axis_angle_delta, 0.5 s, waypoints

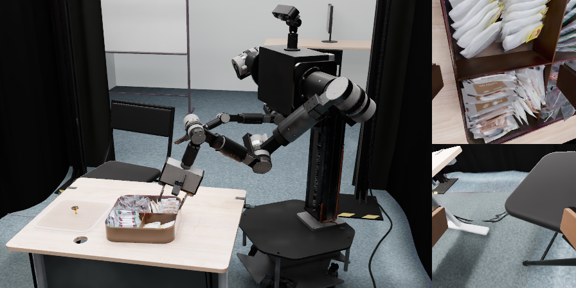R 473 -462 65, 93 1 -36, -11 -94 -32, 74. L 712 302 120, 29 -26 -92, 86 -35 37, 74. Base. Camera 1070 1771 894, -32 -88 -34, -94 34 0

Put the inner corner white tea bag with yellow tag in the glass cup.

right position: 0.0 0.0 0.0
left position: 0.0 0.0 0.0; rotation: 0.56 0.83 0.01 0.1
base: 1.7 -1.8 0.0
